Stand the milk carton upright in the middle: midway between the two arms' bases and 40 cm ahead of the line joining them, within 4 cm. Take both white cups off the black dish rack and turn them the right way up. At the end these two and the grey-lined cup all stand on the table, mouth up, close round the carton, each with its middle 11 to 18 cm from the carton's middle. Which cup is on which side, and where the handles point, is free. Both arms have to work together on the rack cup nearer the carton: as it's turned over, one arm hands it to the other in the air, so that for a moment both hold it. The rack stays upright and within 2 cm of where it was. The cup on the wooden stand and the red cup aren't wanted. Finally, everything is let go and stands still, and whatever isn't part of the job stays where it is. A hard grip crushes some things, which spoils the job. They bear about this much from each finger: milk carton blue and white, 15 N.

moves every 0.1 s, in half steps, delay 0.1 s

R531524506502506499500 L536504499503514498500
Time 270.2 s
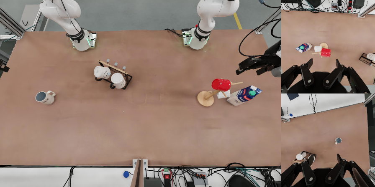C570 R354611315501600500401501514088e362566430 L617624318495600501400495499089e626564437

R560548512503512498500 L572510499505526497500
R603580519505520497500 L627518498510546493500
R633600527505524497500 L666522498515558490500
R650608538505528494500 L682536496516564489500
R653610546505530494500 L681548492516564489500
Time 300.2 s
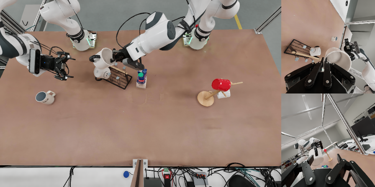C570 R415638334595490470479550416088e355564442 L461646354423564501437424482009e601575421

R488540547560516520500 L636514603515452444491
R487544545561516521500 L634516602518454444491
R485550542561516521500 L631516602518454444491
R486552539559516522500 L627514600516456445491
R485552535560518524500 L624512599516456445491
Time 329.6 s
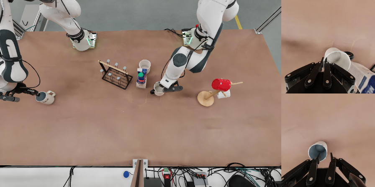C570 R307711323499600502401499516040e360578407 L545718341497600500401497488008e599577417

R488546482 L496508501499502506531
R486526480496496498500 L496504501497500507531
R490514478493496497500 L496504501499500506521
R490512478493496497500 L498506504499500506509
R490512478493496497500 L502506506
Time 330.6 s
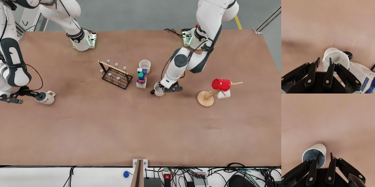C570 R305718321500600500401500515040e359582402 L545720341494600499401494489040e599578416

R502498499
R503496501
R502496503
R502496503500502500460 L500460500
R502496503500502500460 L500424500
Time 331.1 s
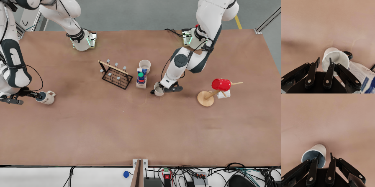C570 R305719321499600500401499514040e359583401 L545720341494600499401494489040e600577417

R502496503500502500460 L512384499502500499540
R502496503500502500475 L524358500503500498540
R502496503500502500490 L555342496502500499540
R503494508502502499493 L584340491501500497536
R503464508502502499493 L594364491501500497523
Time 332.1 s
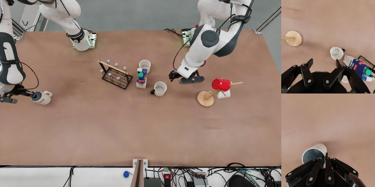C570 R305709319501600498401501514007e359579405 L559681338492600499401492489088e616565436

R502474520507502503493 L508508502
R500492522508502504493 L507506500
R500496522509502506493 L506504498
R499496520509502506493 L505502497
R500496517505502504493 L504502495
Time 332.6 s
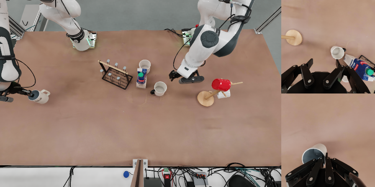C570 R305704320501600498401501514007e359577408 L559682340493600500401493489088e616565436

R501494512 L503502493
R500494510 L500502493
R499494506 L498500494
R502494503 L497500495
R503496501 L497500495
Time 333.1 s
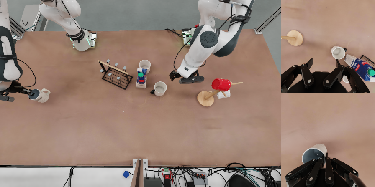C570 R305704321500600500401500515007e359577409 L560682339494600500401494490088e615565435

L498500497
hold
hold
hold
hold
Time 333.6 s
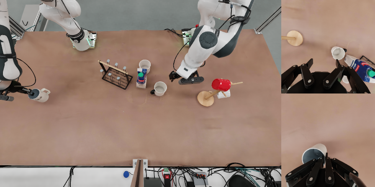C570 R306703322500600500401500515007e360576410 L560682339495600500401495489088e615566435

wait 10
R538500498
R577500498
R631500500
R669496503
R690492508
R694488510
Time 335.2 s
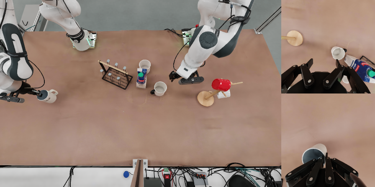C570 R324705320499600501401499515007e364575412 L560682339495600500401495489088e615566435

R689488513
R682488513
R676490512
R675492511
R675492508494502499493
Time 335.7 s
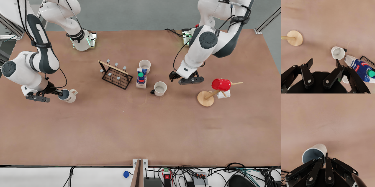C570 R361704321500600501401499514007e371571419 L560682339495600500401495489088e615566435

R676492505
R676494505
R675494504
R673492498
R673494490
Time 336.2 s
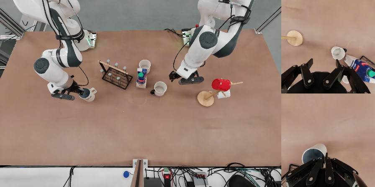C570 R397703324501600499401501515007e378571421 L560682339495600500401495489088e615566435

R675500486
R676506484499500503493
R677510482
R679512481
R679514481
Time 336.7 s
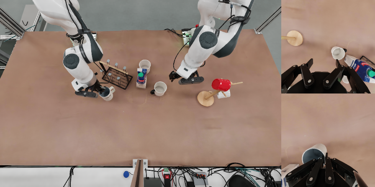C570 R432701325502600497401502514007e387574420 L560682339495600500401495489088e615566435

R681514480501502504493
R668524479
R655536478
R607558480
R565578477
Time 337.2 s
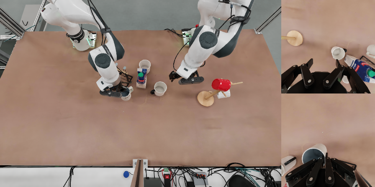C570 R465703325502600497401502514007e400583416 L560682339495600500401495489088e615566435

R527578479
R508568480
R506550481
R508538483
R509528484
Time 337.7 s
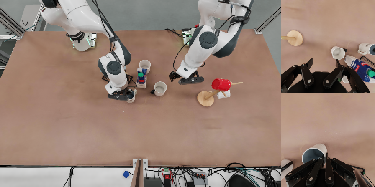C570 R470714325499600498401499514007e407591411 L560682339495600500401495489088e615566435

R507526485
R507522485
R508520487
R508518487
R508514487
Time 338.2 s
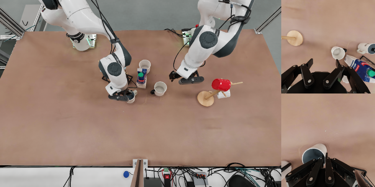C570 R469716324499600497401499514007e408592411 L560682339494600500401495489088e615566435

R508514487499502498533
R508512487499502498533
R509512489499502498533
R507510493501502497523
R505508497502500499510
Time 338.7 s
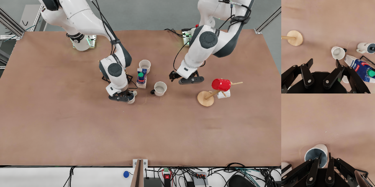C570 R470717323499600496401500515034e408593410 L560682339495600500401495489088e615566435

R503504501
hold
R501498504
R499498506
R499498506
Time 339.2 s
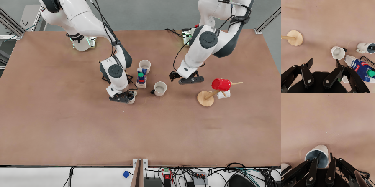C570 R471718322499600496401500515039e409594409 L560682339495600500401495489088e615566435

R499498506
R499498506
R499498506
R498498504
R498468504
R496440505
R491406501500500500540
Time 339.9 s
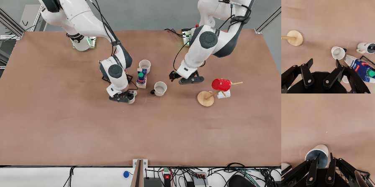C570 R471717322500600497401500515039e408593409 L560682339495600500401495489088e615566435

R483382497500500500540
R465370488498500501540
R444368478498500501537
R436390474498498504524
R435412472498496504512
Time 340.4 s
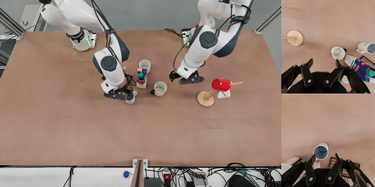C570 R469697321502600498401502517081e403586413 L560682339495600500401495489088e615566435

R450450481496496505500
R468478488497496507500
R479496495497496507500
R483502497497496507500
R485502496496496508500
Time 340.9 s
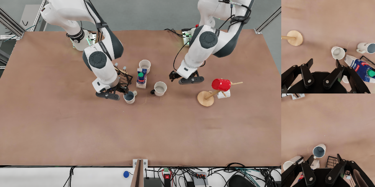C570 R464688319503600498402503517088e398583415 L560682339495600500401495489088e615566435

R485502496496496508500
R485502496497496507500
R489502498498496504500
R492502498
R494502499
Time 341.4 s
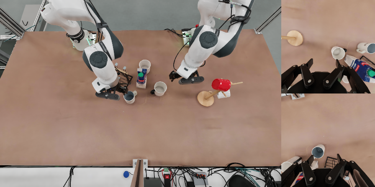C570 R462688318500600498401501515088e399583415 L560682339495600500401495489088e615566435

hold
hold
hold
hold
hold
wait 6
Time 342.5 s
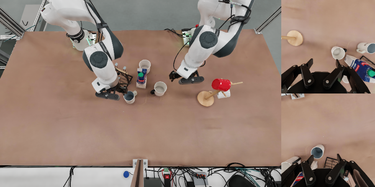C570 R462689318500600497401500514088e399583415 L560682339495600500401495489088e615566435

hold
hold
hold
hold
hold
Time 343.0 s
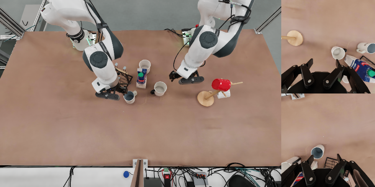C570 R462689318500600497401500514088e399583415 L560682339495600500401495489088e615566435

done
